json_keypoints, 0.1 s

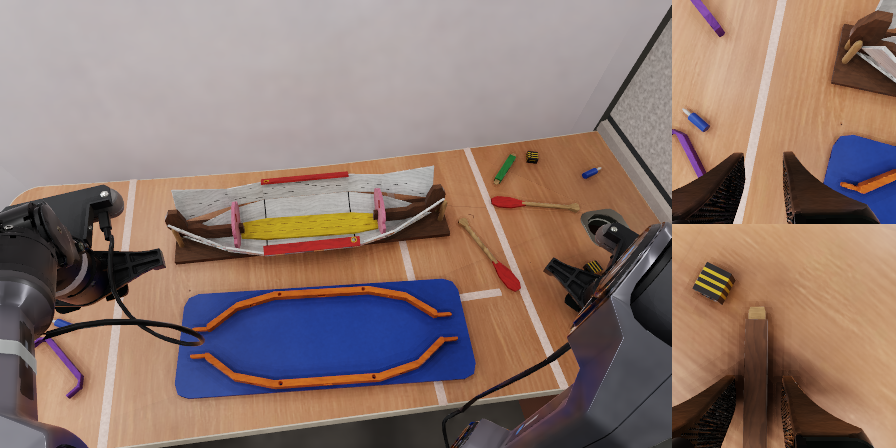R 199 -397 13, 21 -26 -94, -78 -63 0, 30. L 263 259 122, 32 13 -94, 23 -97 -5, 24. Camera -31 6 646, 56 -7 -83, -12 -99 0
{"right": {"points": [174.0, -365.4, 125.8, 218.5, -381.2, 12.8, 180.1, -412.5, 12.9]}, "left": {"points": [225.3, 244.2, 234.5, 268.6, 237.7, 120.6, 258.2, 280.9, 122.9]}}

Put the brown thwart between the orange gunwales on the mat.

{"right": {"points": [176.3, -366.9, 126.6, 219.6, -384.1, 13.7, 184.6, -413.3, 13.9]}}
